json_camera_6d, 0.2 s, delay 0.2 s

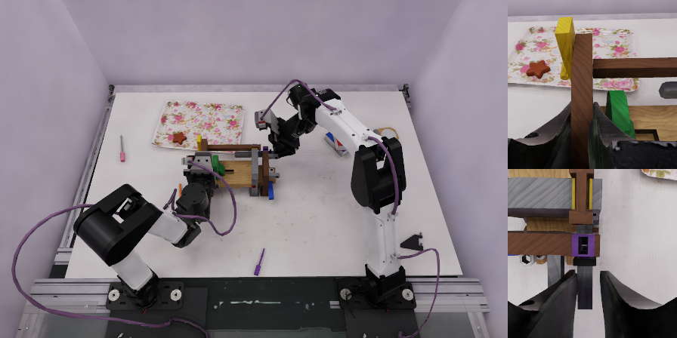R 66 -53 1027, -65 43 62, -3 -83 55, 20. L -143 -23 986, -1 -86 52, 100 0 2, 14. Camera 952, 0 -53 -85
{"right": {"position": [0.066, -0.053, 1.027], "rotation": [-0.756, -0.346, -0.556, -0.026, -0.833, 0.553], "gripper": 0.020}, "left": {"position": [-0.143, -0.023, 0.986], "rotation": [0.019, -0.516, -0.856, 1.000, -0.001, 0.022], "gripper": 0.014}}

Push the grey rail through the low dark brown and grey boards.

{"right": {"position": [0.078, -0.055, 1.027], "rotation": [-0.773, -0.340, -0.535, -0.013, -0.835, 0.550], "gripper": 0.020}, "left": {"position": [-0.146, -0.022, 0.985], "rotation": [0.019, -0.517, -0.856, 0.999, -0.022, 0.035], "gripper": 0.000}}
